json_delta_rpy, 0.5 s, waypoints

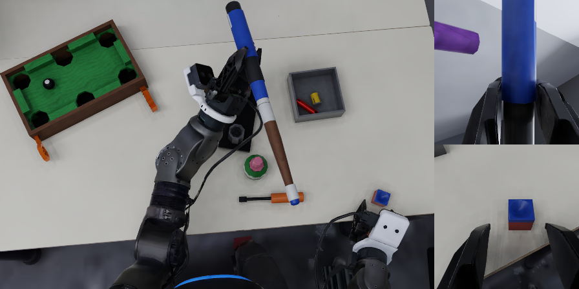R 168 -315 29, 78 -38 -50, -45 -89 -1, 46. L 400 -86 256, 60 -55 58, -8 69 72, 27. Camera 75 -3 946, 26 -3 -96, -10 -100 0

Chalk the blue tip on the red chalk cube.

{"right": {"position": {"x": 19.6, "y": -14.5, "z": -18.5}, "rotation": {"roll": -0.8, "pitch": 0.7, "yaw": -0.4}, "grip": 0.57}, "left": {"position": {"x": 0.0, "y": 0.1, "z": 0.1}, "grip": 0.00}}
